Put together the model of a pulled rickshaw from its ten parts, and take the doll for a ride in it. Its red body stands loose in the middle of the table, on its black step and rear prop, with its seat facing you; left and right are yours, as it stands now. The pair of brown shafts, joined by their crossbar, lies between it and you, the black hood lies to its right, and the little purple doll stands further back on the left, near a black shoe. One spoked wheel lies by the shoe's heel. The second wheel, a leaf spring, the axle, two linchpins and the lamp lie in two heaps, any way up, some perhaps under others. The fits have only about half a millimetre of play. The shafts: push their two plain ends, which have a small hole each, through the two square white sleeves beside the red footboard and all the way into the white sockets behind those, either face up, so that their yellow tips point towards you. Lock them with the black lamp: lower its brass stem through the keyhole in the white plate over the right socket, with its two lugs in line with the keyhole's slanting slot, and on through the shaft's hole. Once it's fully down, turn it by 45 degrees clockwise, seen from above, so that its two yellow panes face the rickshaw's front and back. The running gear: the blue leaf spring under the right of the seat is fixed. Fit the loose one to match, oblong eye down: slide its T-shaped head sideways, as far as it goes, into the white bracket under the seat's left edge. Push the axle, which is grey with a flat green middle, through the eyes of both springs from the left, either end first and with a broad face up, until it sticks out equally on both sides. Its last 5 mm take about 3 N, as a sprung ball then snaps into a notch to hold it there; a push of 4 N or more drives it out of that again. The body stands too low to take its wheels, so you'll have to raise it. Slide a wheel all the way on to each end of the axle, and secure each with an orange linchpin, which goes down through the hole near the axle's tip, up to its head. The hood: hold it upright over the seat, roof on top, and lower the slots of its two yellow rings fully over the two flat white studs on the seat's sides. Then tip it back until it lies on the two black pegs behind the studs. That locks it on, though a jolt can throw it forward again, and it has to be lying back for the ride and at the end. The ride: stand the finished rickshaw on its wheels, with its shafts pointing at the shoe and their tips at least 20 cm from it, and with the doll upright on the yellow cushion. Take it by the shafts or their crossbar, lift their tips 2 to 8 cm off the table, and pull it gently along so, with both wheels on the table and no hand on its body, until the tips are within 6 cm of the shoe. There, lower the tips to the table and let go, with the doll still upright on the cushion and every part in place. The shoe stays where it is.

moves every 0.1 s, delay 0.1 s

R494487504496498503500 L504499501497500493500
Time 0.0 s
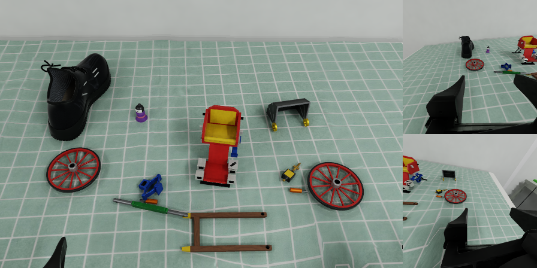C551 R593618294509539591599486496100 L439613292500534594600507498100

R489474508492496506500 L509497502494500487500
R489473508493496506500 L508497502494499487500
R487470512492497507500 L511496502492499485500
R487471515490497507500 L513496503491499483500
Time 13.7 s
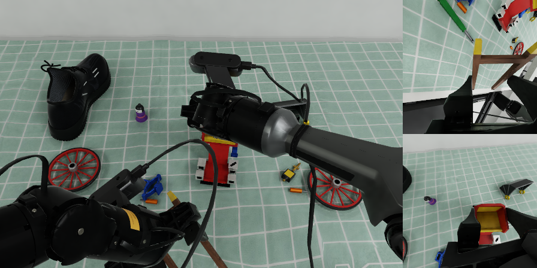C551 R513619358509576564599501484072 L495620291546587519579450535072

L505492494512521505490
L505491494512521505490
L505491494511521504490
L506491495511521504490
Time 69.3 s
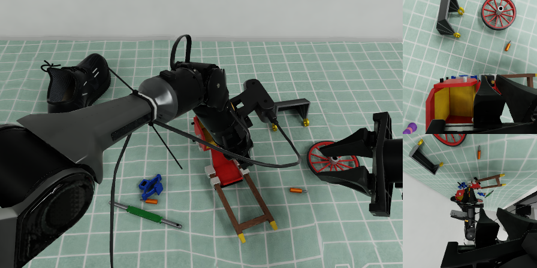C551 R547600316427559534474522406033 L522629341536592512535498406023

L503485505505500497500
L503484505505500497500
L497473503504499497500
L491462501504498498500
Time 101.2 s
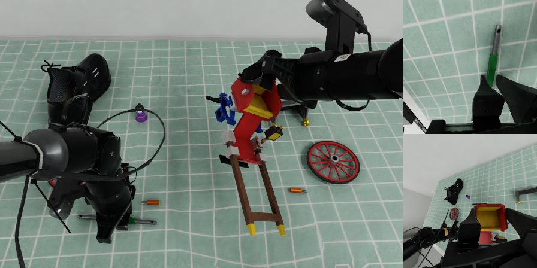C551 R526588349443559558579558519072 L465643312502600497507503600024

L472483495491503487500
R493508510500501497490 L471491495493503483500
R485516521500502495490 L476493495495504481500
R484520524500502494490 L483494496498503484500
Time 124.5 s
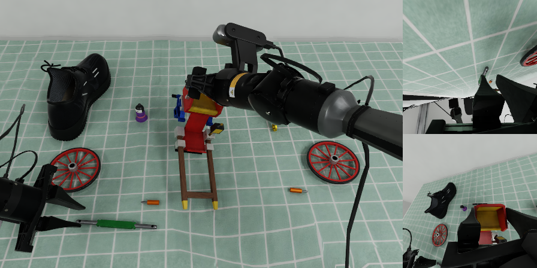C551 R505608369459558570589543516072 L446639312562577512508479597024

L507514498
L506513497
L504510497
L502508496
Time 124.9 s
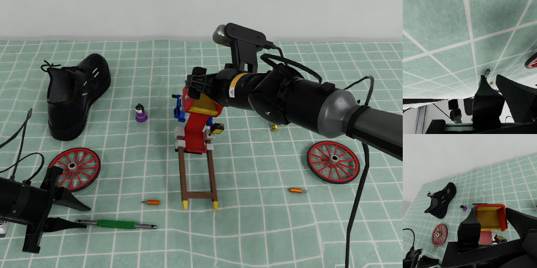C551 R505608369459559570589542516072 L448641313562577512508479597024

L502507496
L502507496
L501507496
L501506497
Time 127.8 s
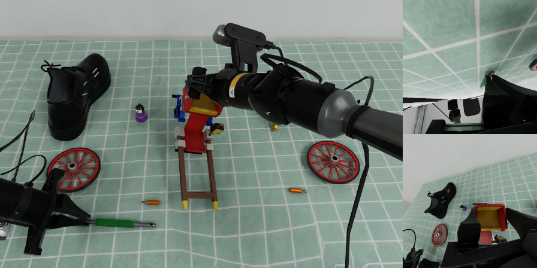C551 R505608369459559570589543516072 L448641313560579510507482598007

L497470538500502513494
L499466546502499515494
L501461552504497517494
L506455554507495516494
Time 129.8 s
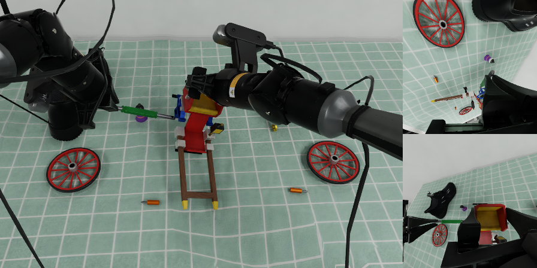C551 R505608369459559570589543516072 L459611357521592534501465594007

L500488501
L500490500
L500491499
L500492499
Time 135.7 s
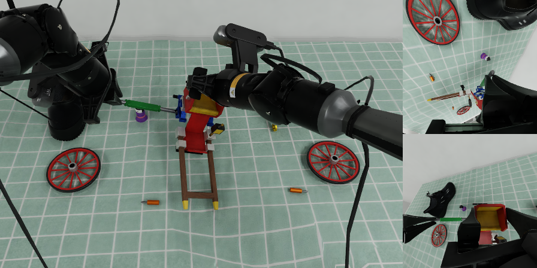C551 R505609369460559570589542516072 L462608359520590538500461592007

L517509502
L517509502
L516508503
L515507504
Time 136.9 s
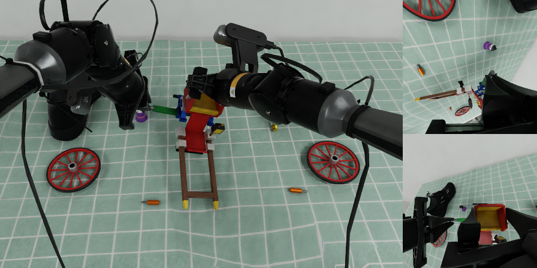C551 R505609369460559570589542516072 L475614361521590537499462592007

L505503501
L502502501
hold
hold
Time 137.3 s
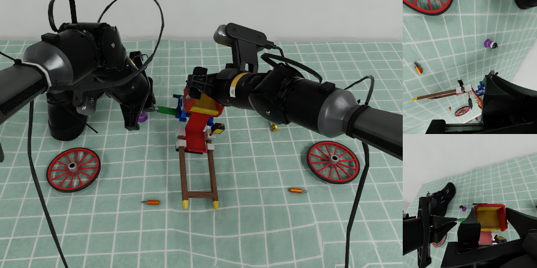C551 R505608369460559570589542516072 L476615361521590537500462592007

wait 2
L503501501
L506502502
L511505502
L515507502
R498500498 L513507501
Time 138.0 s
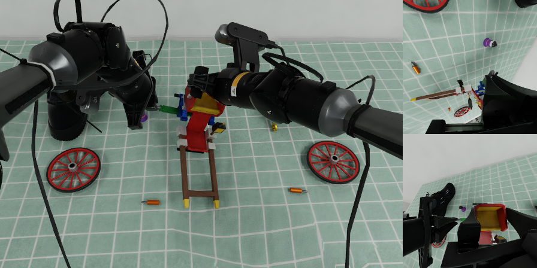C551 R506608369460559570589542515072 L478615362520590538500461592007

R497500497 L515508501
R495499497 L516509500
R495499497 L517509500
R497499498 L513506500
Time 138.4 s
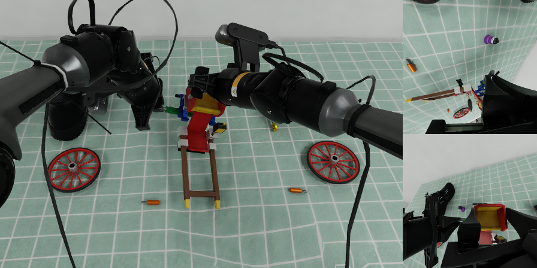C551 R505609369460559570589542516072 L481618362520591537500462592007

R503500502 L508502502
R505500503 L508501502
R505500503 L509501502
R504500502 L510503502
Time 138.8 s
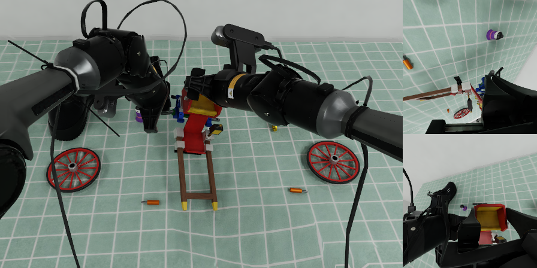C551 R504608368459559570589542517072 L484619363520591537500462593007

R502500501 L508503501
L506502500
L505502499
L504503499
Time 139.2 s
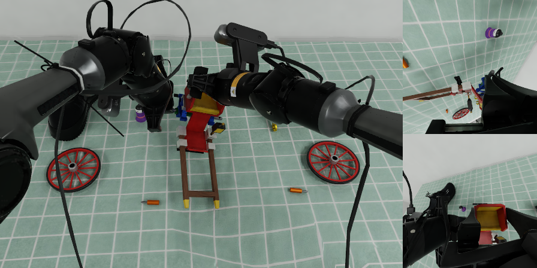C551 R505608369460559570589542516072 L485619363519590538500461592007

L504503498
L504502498
L503502499
L503502499
L502501499
L502501499
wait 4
L502500499
L502501500
L502501500
hold
hold
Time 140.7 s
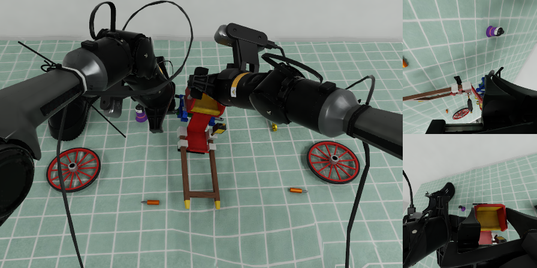C551 R505609369460559570590542516072 L486620363520590538500462592007

hold
R503500502 L498498500
R503500502 L498498500
R503500502 L498498500
R503500502 L498498500
R503500502 L498498500
R502500501 L498498500
L498498500
L498498500
L498499500
L496498499
L494496498
L492495498
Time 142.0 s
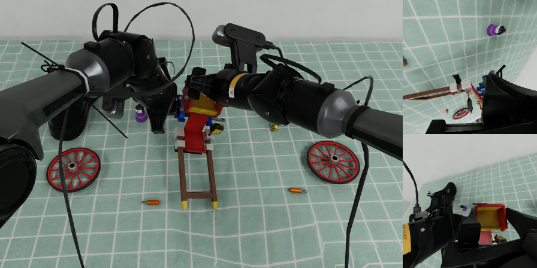C551 R504608369459558570589542517072 L487620363520590538500462592007

R501502500 L493497497
R502503500 L494498498
R503504501 L495499498
R503504501 L495499499
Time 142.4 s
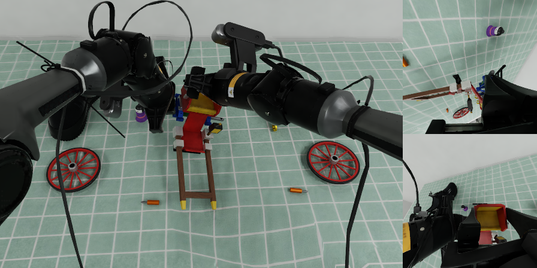C551 R504608368458558570589543517072 L486619363520590538500461592007

R503503501 L495499498
R503503501 L495499498
R503503501 L497499498
R503503501 L498500499
R503503502
R503503502
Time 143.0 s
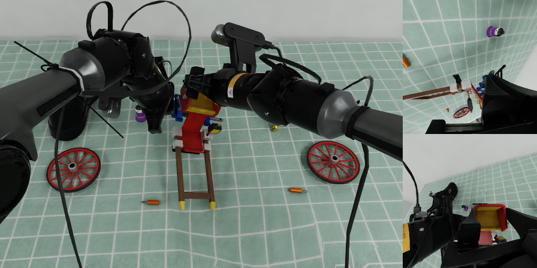C551 R503608368458558570588544517072 L486619363520590538500462592007

R503503502
R503502502
R503502502
R503502501
R502502501
R499502499
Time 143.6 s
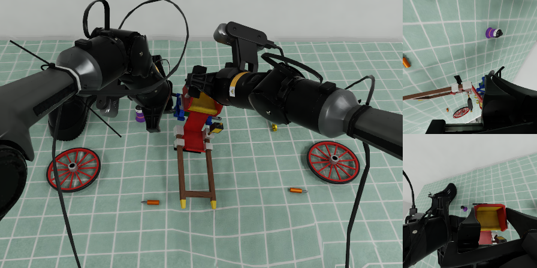C551 R505608369459558570589544516072 L485618363520590538500461592007

R499502499 L500502500
R499502499
R499502499 L500501500500500500514
R499502499 L500500500
R499501499 L500500500500500500508
R497498498
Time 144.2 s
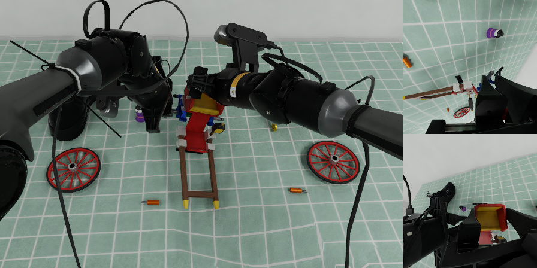C551 R505609369460559570589542516072 L485619362520591537500462592019

R496496497
R496496497
R496496497
R496496498 L498492498
R497496499 L496486495
R498496499 L495481493
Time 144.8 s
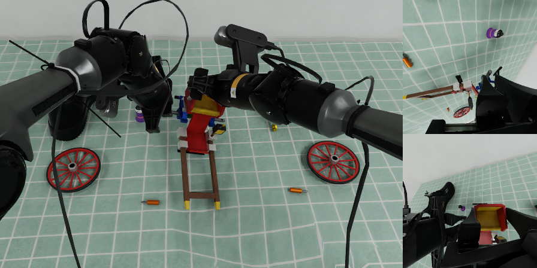C551 R506609369460559570590542516072 L485618362520590538500462592018

R498496499 L495479491
R499496500 L497486494
R499497500 L498493497
R500498500 L499497500
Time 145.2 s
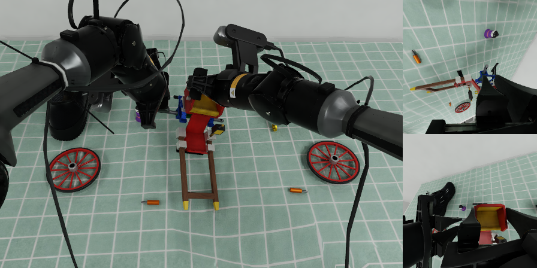C551 R505609369460559570589542516072 L484612359520590537500462592018

L499498501
L500498501
L500498501
L500498501
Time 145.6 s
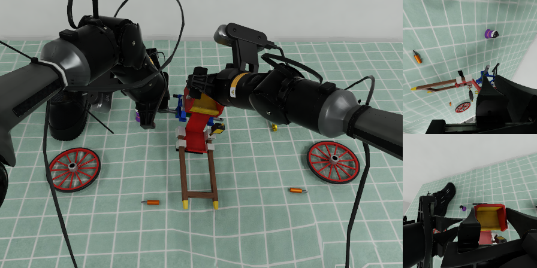C551 R505608369460559570589542516072 L484612359520591537500462592018

L500498501
L500498501
hold
hold
hold
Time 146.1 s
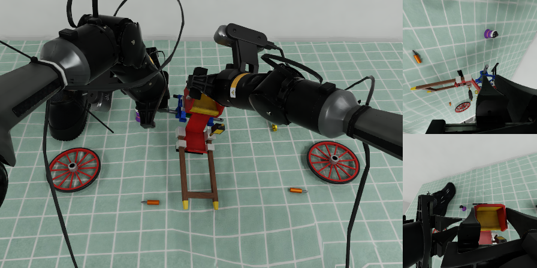C551 R505609369460559570589542516072 L484612359520590537500462592018

hold
R507505506495500497490 L487505498500505506500
R515510513491500495490 L473510495500511511500
R515512513487496495490 L463514492499516515500
R515516511485493496490 L459517490498518517500
R507514505486489499490 L460517488497518517505
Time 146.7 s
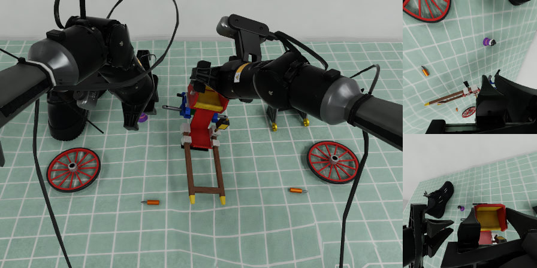C551 R507608371460563567590541515072 L478613359517592536511462592018

R499510500487486501490 L461516487497519516505
R493503497490484504490 L461516485496519515500
R490498495492483506490 L461516484496519515500
R489494495495482507490 L462516483495520515500
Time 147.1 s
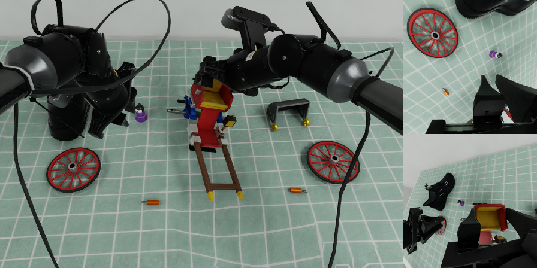C551 R508609373450570552586544523072 L463618355508595531537468587023

R488492494496482508490 L462515482494520515500
R488489494498483509490 L463514481493520514506
R488487493498483510490 L464514479493520513506
R492492494498488507490 L476511485495514509500
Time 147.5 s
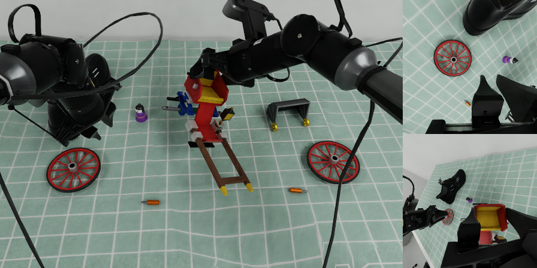C551 R505605373438566543579550536072 L453621350501597526556478580026

R492492494499489507490 L479510485495513508500
R493492494499489507490 L479509486495513507500
R493492493499489508490 L479509485494513507500
R494495493498491506490 L485507488495509505500
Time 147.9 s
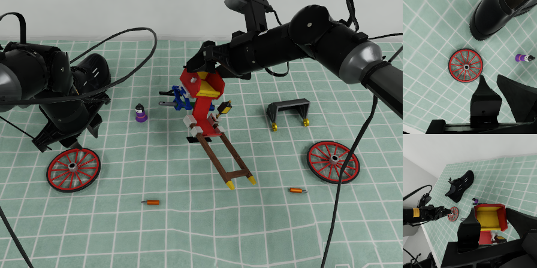C551 R503600373428559537569555547072 L444623345496598521570488570028

R496499494497494504490 L488507489496508505500
R497502495496496503490 L489507490496507504500
R497503495496496502490 L489507490496507504500
R498504495496497502490 L489506491497506504500
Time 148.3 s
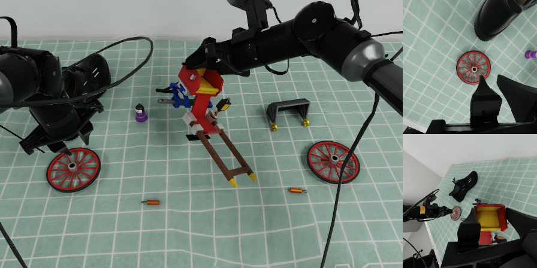C551 R502599372425557535566556550072 L440625343493598518576493564028

R498504495496497502490 L490506490497506504500
R498503495497497502490 L491506491497506503500
R499502497498498501490 L491505492497506503500
R499501498 L493505493497505503500
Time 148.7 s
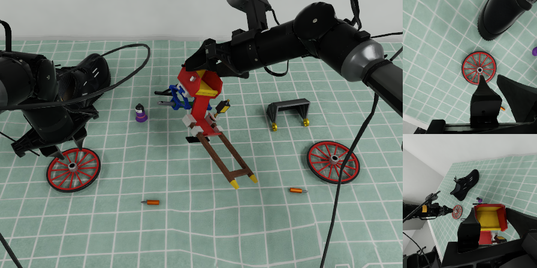C551 R502599371424557531564558550072 L438625341492598516580497560028

L495504494498503502500
L497504495498502501500
L498504496
L499504496
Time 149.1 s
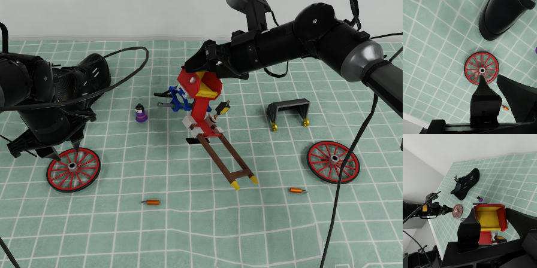C551 R502600371424557530564559550072 L436625340491598516582498558028

L499504496
L499503497
L499502498
hold
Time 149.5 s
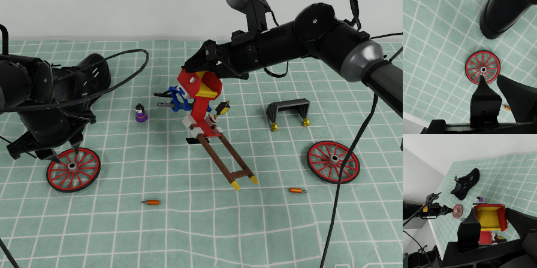C551 R502600371424557530564559550072 L436626339491598515582499557028

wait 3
L499511502
L498520503500500501500
L498522504
L498523505
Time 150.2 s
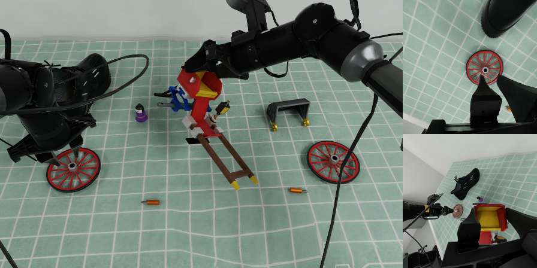C551 R502600371424557530564559550072 L436629339490599514583500557028

L499520505
L499518505
L499516505
L499514505
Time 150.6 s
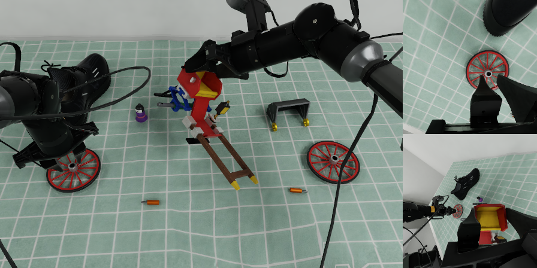C551 R502600371424557530564559550072 L435634339490598514583501556028

L500513504
L500513504
L500513504
L500512504
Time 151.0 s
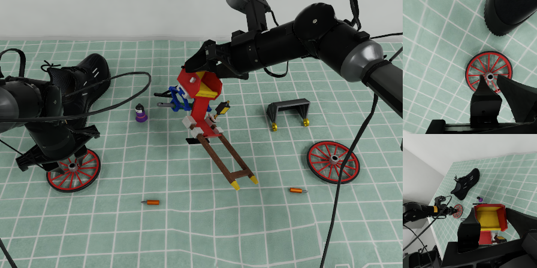C551 R502600371424557530564559550072 L435637340490598514583501556028

L500509503
L500506502
L500505502
L500505502
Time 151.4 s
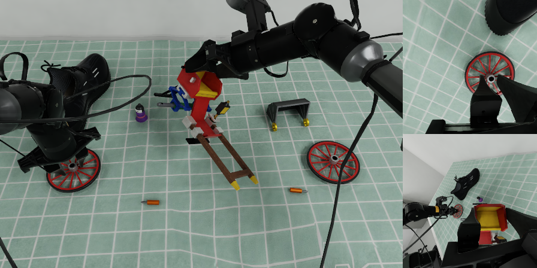C551 R502600371424557530564559550072 L435639340490598514583501556028

L500504502
L500502501
hold
hold
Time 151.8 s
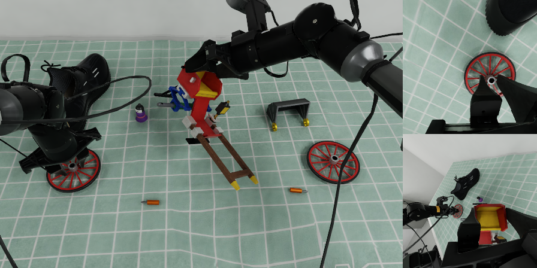C551 R502600371424557530564559550072 L435640341490598514582500557028

hold
L500500500499500501472
L500500500499500501472
L500500500500500500485
L500500500500500500485
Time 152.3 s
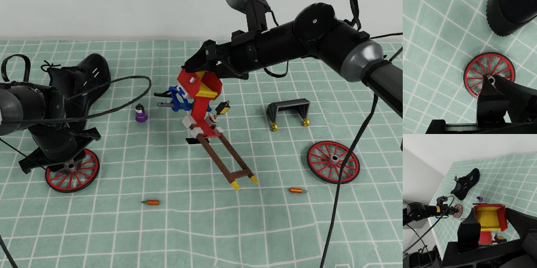C551 R502600371424557530564559550072 L434640341489598514582501557017

L501500500499500500485
hold
hold
hold
hold
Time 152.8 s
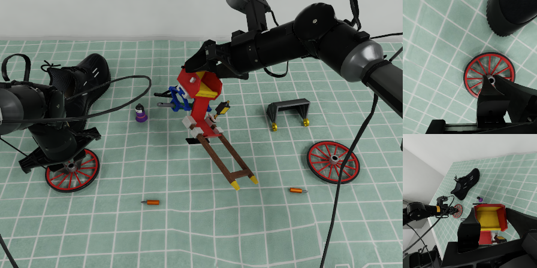C551 R502600371424557530564559550072 L434640341489598514582501557017

R502501501497501504490 L502486500501501499490
R503501503495501508490 L505472501502501498490
R504502503495501507490 L517465506505504493490
R504505502496500504490 L529463511510507489490
R503509500497500501490 L527471510510507489490
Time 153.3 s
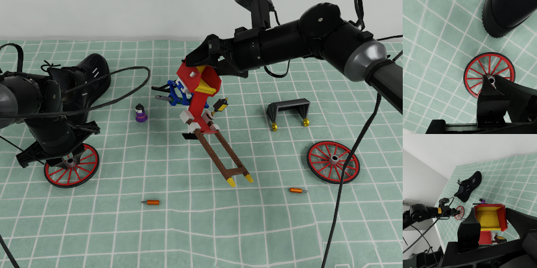C551 R502598372420552530560564548072 L435635341491599514583500557017

R502510499 L531472511511508488490
R501510498 L533469513513509487490
R501509499 L529472513512507490490
R501508499 L529468513514507490490
